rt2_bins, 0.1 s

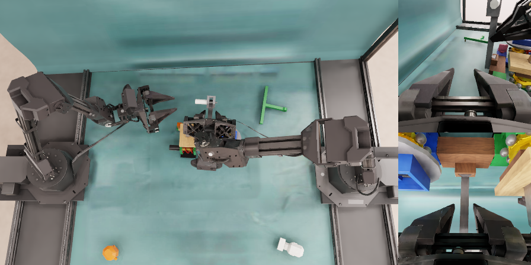R 172 -25 112, 72 -6 -69, 7 100 -1, 30. L 217 100 88, 27 -96 -9, -96 -27 1, 33. Camera -159 -6 1039, 28 2 -96, 1 -100 -1

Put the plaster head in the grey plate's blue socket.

0 128 128 128 128 128 128 145 128 128 128 128 128 128 135
